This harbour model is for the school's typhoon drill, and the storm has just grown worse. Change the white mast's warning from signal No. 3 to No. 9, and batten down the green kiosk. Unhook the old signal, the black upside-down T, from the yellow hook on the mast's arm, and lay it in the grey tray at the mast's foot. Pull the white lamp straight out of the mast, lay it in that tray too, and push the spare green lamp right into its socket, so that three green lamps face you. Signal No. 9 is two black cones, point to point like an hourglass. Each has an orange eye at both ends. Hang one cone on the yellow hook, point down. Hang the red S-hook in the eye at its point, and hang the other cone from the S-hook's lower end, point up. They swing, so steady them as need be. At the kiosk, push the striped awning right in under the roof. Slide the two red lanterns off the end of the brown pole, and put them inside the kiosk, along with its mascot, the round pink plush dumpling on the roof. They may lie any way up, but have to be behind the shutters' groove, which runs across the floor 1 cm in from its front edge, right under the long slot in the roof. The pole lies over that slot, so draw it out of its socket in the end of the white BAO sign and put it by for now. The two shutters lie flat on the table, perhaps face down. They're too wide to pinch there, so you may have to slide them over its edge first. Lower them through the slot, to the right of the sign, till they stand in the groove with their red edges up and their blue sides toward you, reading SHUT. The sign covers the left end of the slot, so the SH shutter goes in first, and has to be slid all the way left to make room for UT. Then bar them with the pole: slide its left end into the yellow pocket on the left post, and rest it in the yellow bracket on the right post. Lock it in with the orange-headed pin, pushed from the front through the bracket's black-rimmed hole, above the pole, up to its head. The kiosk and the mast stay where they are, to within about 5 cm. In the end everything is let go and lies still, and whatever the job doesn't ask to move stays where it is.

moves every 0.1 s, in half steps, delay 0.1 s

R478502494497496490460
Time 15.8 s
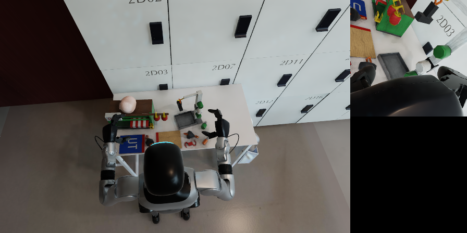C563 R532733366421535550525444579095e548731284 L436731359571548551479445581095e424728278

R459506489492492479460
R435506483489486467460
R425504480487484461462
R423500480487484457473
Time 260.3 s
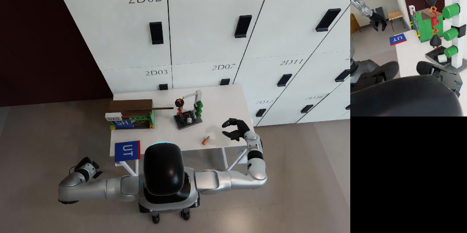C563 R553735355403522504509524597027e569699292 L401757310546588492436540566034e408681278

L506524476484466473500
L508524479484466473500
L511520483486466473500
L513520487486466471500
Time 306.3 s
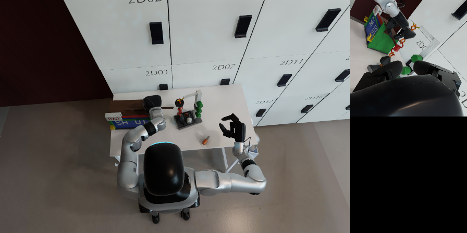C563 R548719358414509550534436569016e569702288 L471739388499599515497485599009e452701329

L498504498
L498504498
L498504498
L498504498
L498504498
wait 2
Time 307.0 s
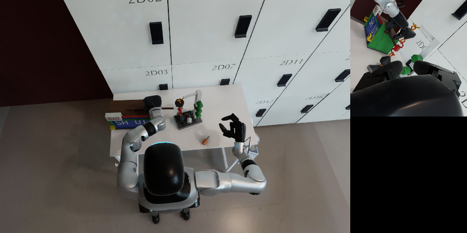C563 R548719358414509550534436569016e569702288 L471740388499599515497485599009e452701329

hold
hold
L498484500502502500496
L496466498
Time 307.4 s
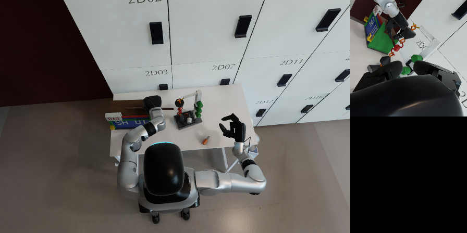C563 R548719358414509550534436569016e569702288 L471740388499599514497486599009e450700329

L494446496516510501496
L499432492528518504496
L493428483540520503496
L492430475546520502496
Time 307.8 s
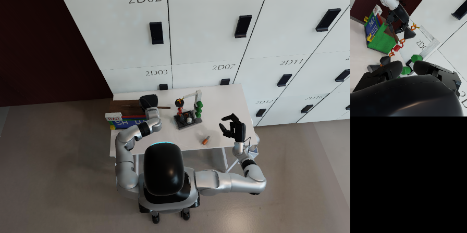C563 R548719358414509550534436569016e569702288 L467731386498597525503475597009e442699328

L479442460546516500496
L472450452548514500496
L483460462538510497496
L481470462536506497496
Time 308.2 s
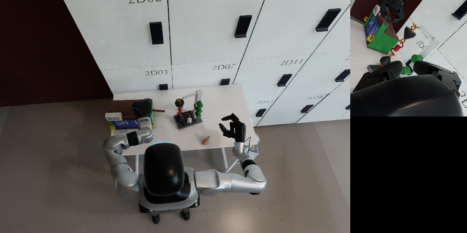C563 R548719358414509550534436569016e569702288 L460727377499589545508455589009e430703321

L471482458539502495496
L464488453538500497496
L479490460543500495496
L489496467545498496496
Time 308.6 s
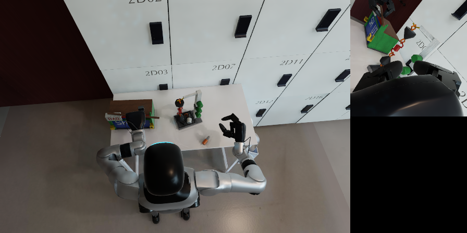C563 R548719358414509550534436569016e569702288 L454729370499582558507443582009e424710313

L500514478548494496496
L513522489550494496496
L516534499550494496496
L510534505546494498496
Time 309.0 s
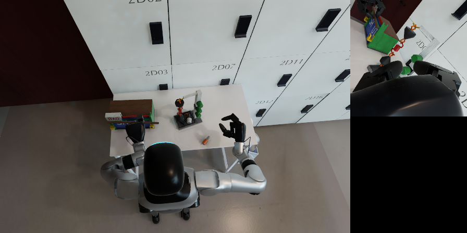C563 R548719358414509550534436569016e569702288 L453737364497564577501423564009e427724302

L507530507538496497496
L505512506526498498496
L505510506520502498496
L509512509518502497496
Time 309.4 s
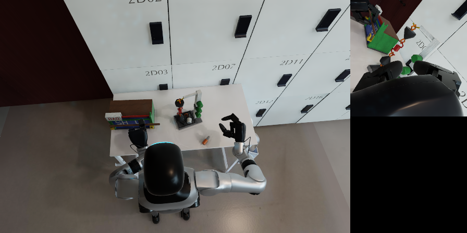C563 R548719358414509550534436569016e569702288 L454742365495552586499414552009e433730297

L511518507518502495496e533520489
L509516507514502497496e533518487
L508510505514502499496
L507504507514504499496
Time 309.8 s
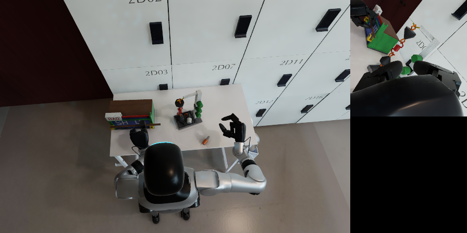C563 R548719358414509550534436569016e569702288 L454746366495544590498410544009e438733296

L510508505514504497496
L512510505512504497496
L512506503510502495496
L510500503506502495496e521508494
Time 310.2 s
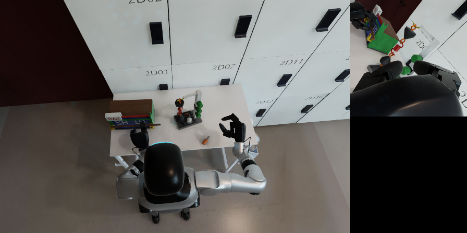C563 R548719358414509550534436569016e569702288 L454749367495539592499408539009e441734296

L510494501504502494496e515506491
L512490501504504498496
L512492501504504498496
L512492501504504498496
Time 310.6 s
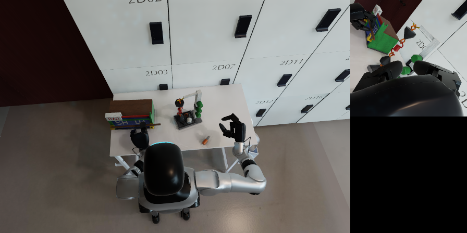C563 R548719358414509550534436569016e569702288 L454749367495539592498408539009e443735295

L510494501
L508496501
L508496501
L506496500
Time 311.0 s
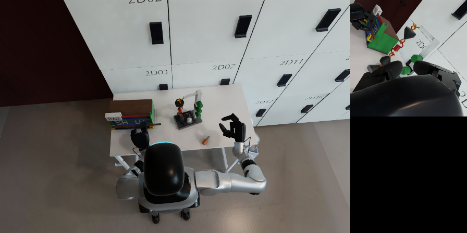C563 R548719358414509550534436569016e569702288 L455748367496538593498407537009e443735295

hold
hold
hold
hold
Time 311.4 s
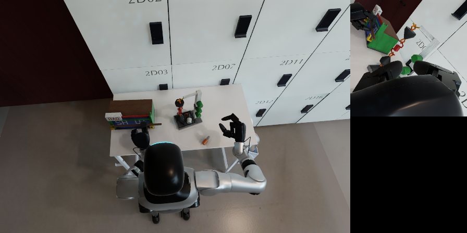C563 R548719358414509550534436569016e569702288 L455748367497537593498407537009e443735295

L498504504500502496496
L497508508501506492496
L495512510501508490496
L493514511499506488496
L491510507499502490496e510504497
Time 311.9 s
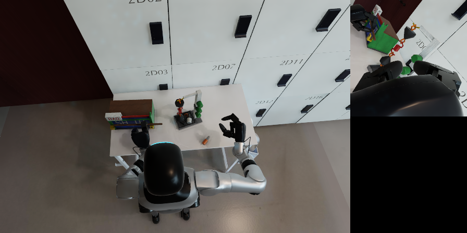C563 R548719358414509550534436569016e569702288 L456749369504536593496407536009e443734296

L492508503498498494496e511506491
L492508499494498500496
L492512501490498501496
L494516500486500499496
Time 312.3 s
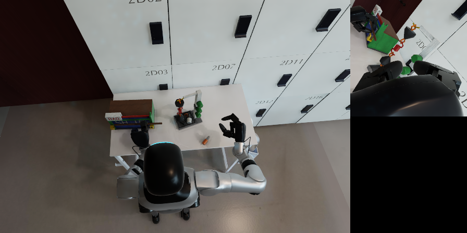C563 R548719358414509550534436569016e569702288 L456750369504537593494408538009e444735296

L494518500486498499496
L494516498486498499496
L496518496484498499496
L498518496488500499496
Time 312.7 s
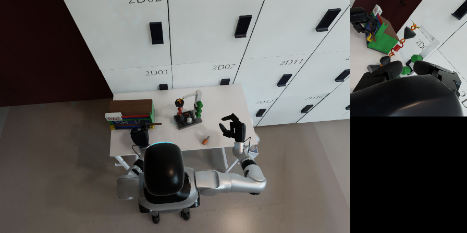C563 R548719358414509550534436569016e569702288 L456752370504545589493411545009e444735296

L496518498490500501496
L494522498492500501496e511504493
L496522498e512504495
L492520497
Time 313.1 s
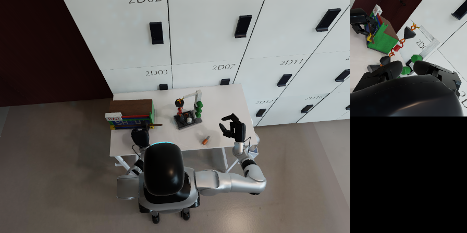C563 R548719358414509550534436569016e569702288 L456755370505549587493413549009e445735295

L492520497
L496514498
L496510498
L496506498
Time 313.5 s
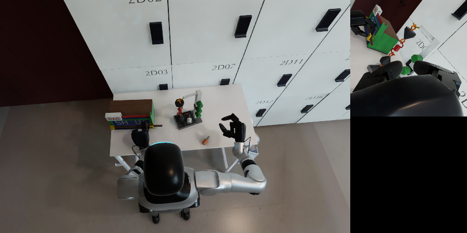C563 R548719358414509550534436569016e569702288 L455757370504549587494413549009e446735295

L496504498
L496504498
L496504498
L496504498
L498504500
L498504500
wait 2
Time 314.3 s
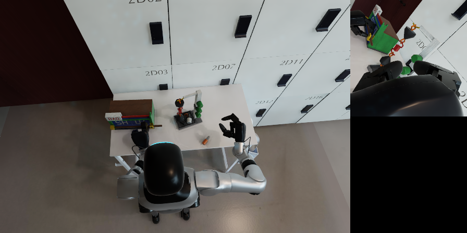C563 R548719358414509550534436569017e569702288 L455757369504549587494413549009e446735295

hold
L498500500
L496498500
L494498500
L490498501
L488498499
L488498499
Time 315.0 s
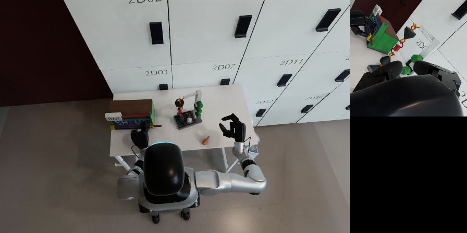C563 R548719358414509550534436569017e569702288 L454757369505549587494413550009e446735295

L486498501
L484500501
L482500501
L478502498
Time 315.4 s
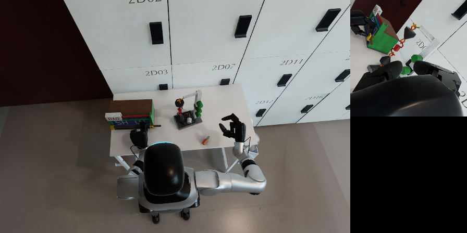C563 R548719358414509550534436569017e569702288 L454757369507549587494413550009e445735295

L480500500
L480500500
L480500498
L480500500502494504496
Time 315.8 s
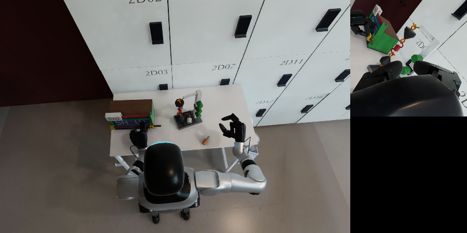C563 R548719358414509550534436569017e569702288 L454757369508549587494413549009e444735295

L480500500502496504496
L482502499
L484500501e504502494
L488500501
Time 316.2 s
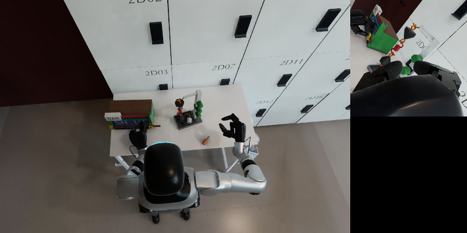C563 R548719358414509550534436569017e569702288 L453757369507548587493413549009e444735295

L494500500
hold
hold
hold
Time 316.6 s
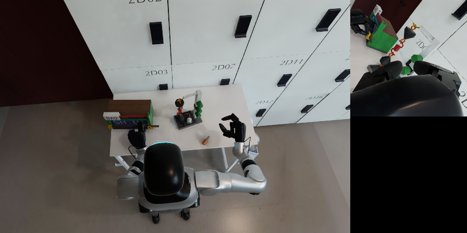C563 R548719358414509550534436569017e569702288 L451757369505548587494413549008e445735295

hold
hold
L508500501
L514500499
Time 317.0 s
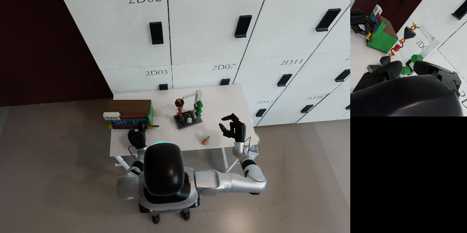C563 R548719358414509550534436569017e569702288 L451757369505548587494413549008e445735295

L514500499
L512500501
L512500501
L512500499
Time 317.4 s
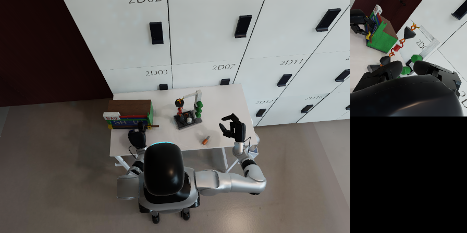C563 R548719358414509550534436569017e569702288 L451757369503549587494413549008e445735295

L512500499
L512500501
L512500501
L512500501
L510500501
L508500501
L508500501
L506500500
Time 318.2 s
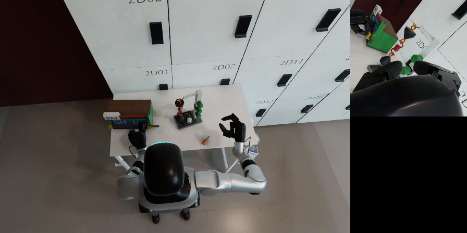C563 R548719358414509550534436569017e569702288 L451757369504548587494413549008e445735295

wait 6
L500498500
L498498498
L494498498
L490498497
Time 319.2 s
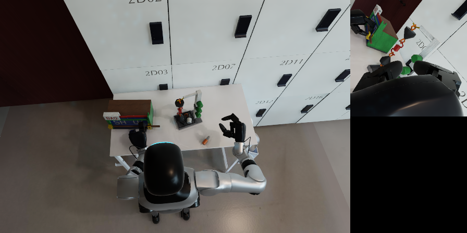C563 R548719358414509550534436569017e569702288 L452757369505549587494413549008e445735295

L486498499
L484498499
L482498499
L480498498
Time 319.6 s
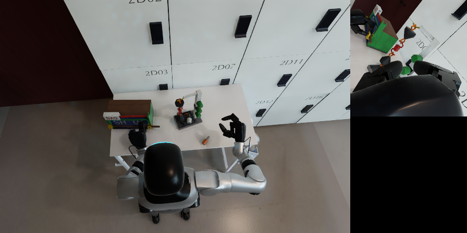C563 R548719358414509550534436569017e569702288 L452757369506549587495413549008e445735294

L476500498
L474500498
L478500498
L480500498
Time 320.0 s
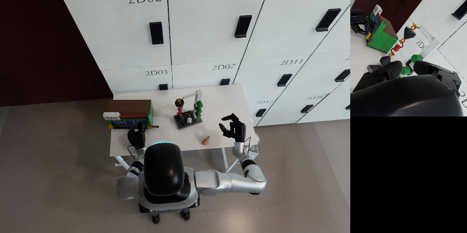C563 R548719358414509550534436569017e569702288 L451757369507549587496413549008e444735294

L480500498500494500496
L480500498500494500496
L480500498500494500496
L480500498500494500496
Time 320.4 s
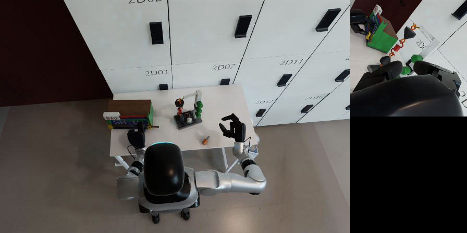C563 R548719358414509550534436569017e569702288 L451757369508549587496413549008e444735294

L482500499500494500496
L482500499500494500496
L484500499500494502496
L488500499
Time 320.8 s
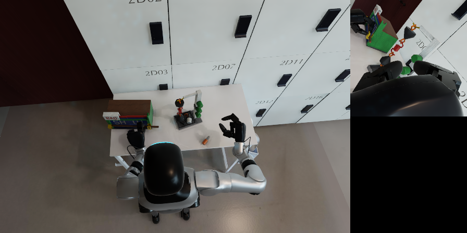C563 R548719358414509550534436569017e569702288 L450757369508549587494413549008e443735294

L492500499
L494500500
hold
hold
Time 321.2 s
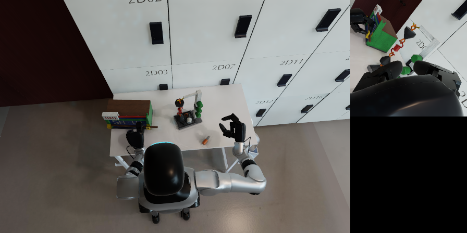C563 R548719358414509550534436569017e569702288 L449757369506549587494413549008e443735294

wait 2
L506500500
L512500501
L512500501
L512500501
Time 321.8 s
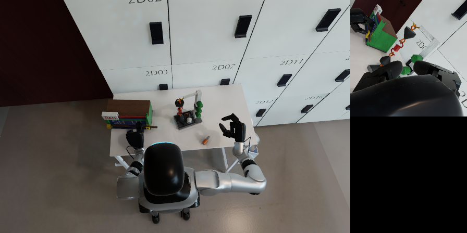C563 R548719358414509550534436569017e569702288 L449757369505549587494413549008e443735294

L512500501
L512500501
L510500501
L510500501
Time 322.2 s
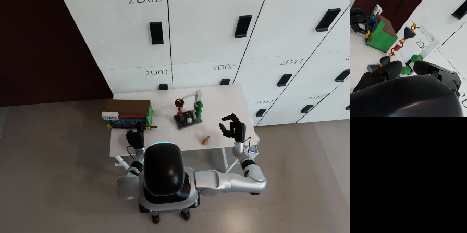C563 R548719358414509550534436569017e569702288 L449757369504549587494413549008e444735294

L510500501
L510500501
L508500501
L508500501
L508500501
L508500501
L506500500
L506500500
L504500500
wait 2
L504500498500500498497
L504498498
L502498496500498496497
L502498496
L500498496
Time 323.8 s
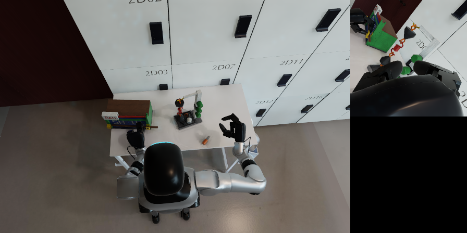C563 R548719358414509550534436569017e569702288 L450757369506549587492413550008e444735294

L496498498
L492498497
L488498497
L484498499
L482498499
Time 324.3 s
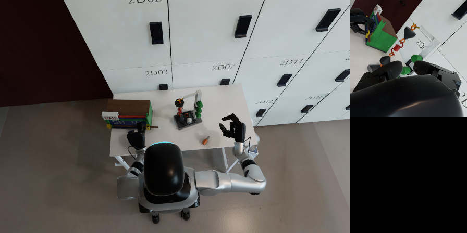C563 R548719358414509550534436569017e569702288 L450757369506549587492414550008e444735293

L478498498
L474500500
L472500500500494500497
L474500500500494500497
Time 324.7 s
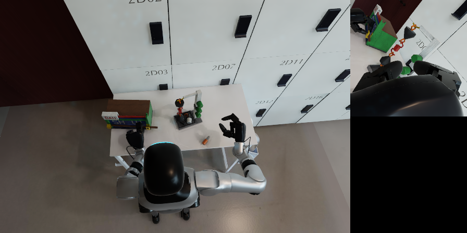C563 R548719358414509550534436569017e569702288 L449757369507549587493413550008e443735293

L476500500500494500497
L478500498502494500497
L478500498502492500497
L478498500500492500497
